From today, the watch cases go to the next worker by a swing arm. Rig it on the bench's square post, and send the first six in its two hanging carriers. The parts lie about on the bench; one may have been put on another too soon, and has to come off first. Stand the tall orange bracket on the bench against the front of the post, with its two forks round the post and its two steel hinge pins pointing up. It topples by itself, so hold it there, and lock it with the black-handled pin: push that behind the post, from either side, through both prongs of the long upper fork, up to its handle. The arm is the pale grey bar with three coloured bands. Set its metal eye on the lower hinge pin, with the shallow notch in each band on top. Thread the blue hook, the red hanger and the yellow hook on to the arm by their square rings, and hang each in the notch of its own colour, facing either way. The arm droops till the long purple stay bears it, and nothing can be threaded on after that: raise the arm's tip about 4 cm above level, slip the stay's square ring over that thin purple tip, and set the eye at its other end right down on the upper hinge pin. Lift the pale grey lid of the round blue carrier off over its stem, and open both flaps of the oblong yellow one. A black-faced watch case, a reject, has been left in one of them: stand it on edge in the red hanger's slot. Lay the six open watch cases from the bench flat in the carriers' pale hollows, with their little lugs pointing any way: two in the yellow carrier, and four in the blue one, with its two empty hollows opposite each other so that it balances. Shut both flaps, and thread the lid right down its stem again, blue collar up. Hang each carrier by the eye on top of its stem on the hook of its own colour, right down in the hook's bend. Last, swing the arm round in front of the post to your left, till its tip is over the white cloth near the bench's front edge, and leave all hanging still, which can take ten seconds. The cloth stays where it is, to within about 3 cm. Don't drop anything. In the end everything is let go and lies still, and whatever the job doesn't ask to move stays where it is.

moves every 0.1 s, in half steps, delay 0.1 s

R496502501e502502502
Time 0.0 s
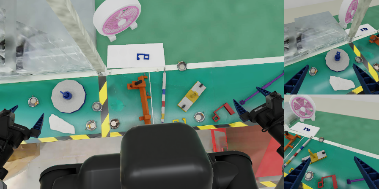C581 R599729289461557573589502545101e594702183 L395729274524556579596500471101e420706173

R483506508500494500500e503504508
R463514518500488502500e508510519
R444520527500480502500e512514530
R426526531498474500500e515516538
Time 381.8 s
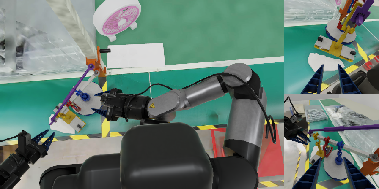C581 R453736282411542515517500599050e574677287 L402768254545553572589472465031e399681172

hold
hold
hold
hold
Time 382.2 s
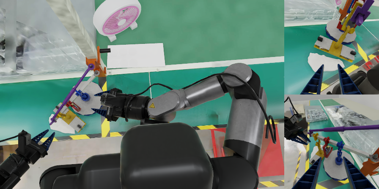C581 R453735282411542515517500599050e574677287 L402768254545553572589472465031e399681172

hold
hold
hold
hold
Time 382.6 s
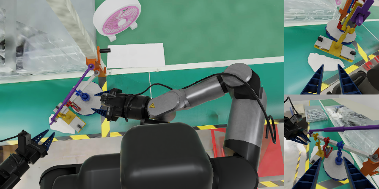C581 R453735282411542515517500599050e574677287 L402768254545553572589472465031e399681172

done
